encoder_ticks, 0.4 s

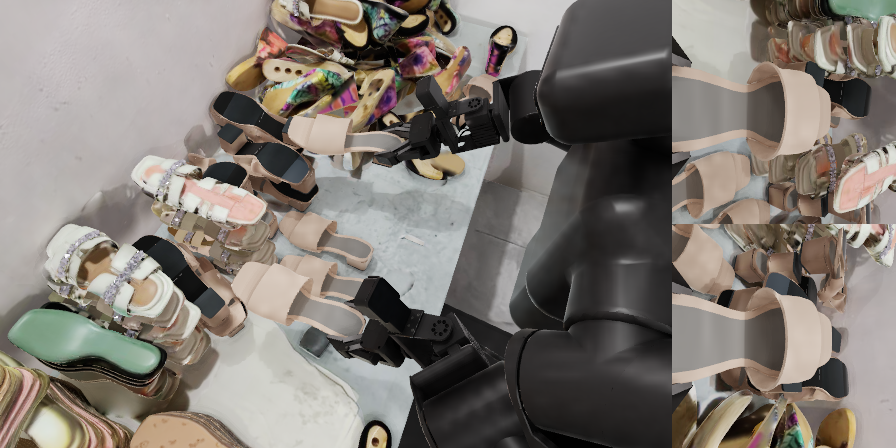R joints 34 -19 -5 -149 -21 54 -1, 360 -214 217, 82 20 -54, 25 -97 1, 55. L joints 47 26 -5 -163 43 53 47, 262 182 232, 76 -1 -64, -1 -100 0, 55. Camera 178 386 929, 22 -46 -86, -89 -45 0
2436,1828,1993,355,1814,2660,2034,55,2578,2345,1989,196,2542,2652,2579,55

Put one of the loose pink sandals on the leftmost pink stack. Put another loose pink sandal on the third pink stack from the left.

2251,1897,2077,363,1810,2854,1929,14,2375,2265,2014,278,2645,2795,2625,14
